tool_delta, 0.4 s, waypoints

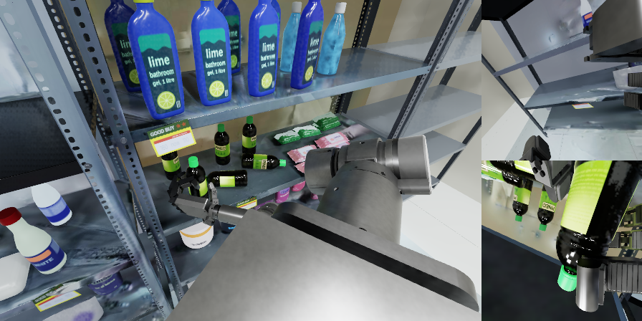R -147 547 585, 14 -8 99, 93 35 -11, 60, tips -58 -59 141, -77 -129 143, -50 -142 139, -6 -90 64. L -586 704 -160, -88 45 15, 21 11 97, 129, tips -62 47 147, -95 192 126, -74 219 119, -11 105 32. Base. Head -59 38. Camera 655, 0 61 79, 100 0 0

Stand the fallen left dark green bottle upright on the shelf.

R490505502499500501450t500501501m500500500r500500500 L500500500t500500500 B500500500 E501500
